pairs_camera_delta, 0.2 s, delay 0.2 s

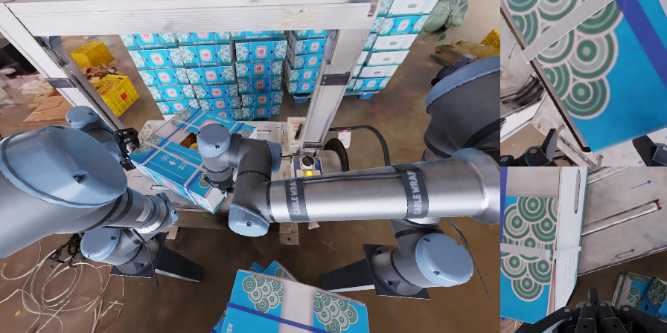R -98 90 658, -6 49 87, 93 35 -14, 0. L -552 -27 817, -13 41 90, 52 81 -29, 88. Camera 757, -4 -60 -80

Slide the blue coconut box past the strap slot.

R: position x=-95 y=+29 z=-35 rotation rx=+0.1 ry=+0.0 rz=+3.9 | L: position x=+0 y=+0 z=+0 rotation rx=+0.1 ry=-0.1 rz=+0.0
